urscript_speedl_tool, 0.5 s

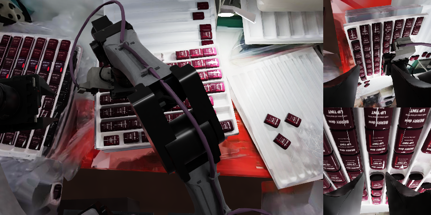R -70 657 317, 0 100 2, -11 -2 99, 32. L -249 485 201, -5 96 26, -10 -27 96, 49. Camera 800, -3 93 38, 100 4 0

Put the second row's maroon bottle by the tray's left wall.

speedl(in_tool([0.002, -0.002, 0.000, 0.00, 0.00, -0.01]), a=5) # right
rq_move(159) # right
speedl(in_tool([0.000, 0.000, 0.000, 0.00, 0.00, 0.00]), a=5) # left
rq_move(111) # left
